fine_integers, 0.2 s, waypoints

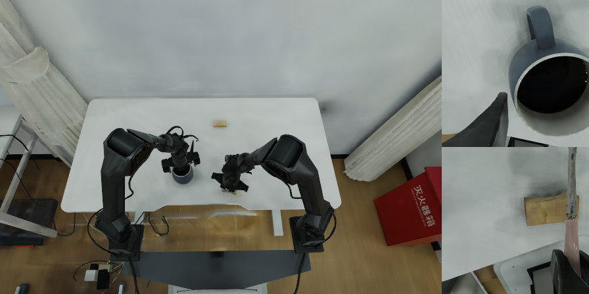R 181 -52 96, 1 4 -100, -41 -91 -4, 11. L 281 136 103, 8 3 -100, 25 -97 -1, 99. Camera -169 1 1101, 47 -3 -88, -4 -100 1
18149,-5174,9642,-30307,6435,-13,1068,28116,13632,10350,-30985,-3885,-1274,9922

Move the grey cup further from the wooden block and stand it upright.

18157,-5180,9642,-30302,6408,-17,0,27749,13952,8449,-30916,-3890,-1134,9980
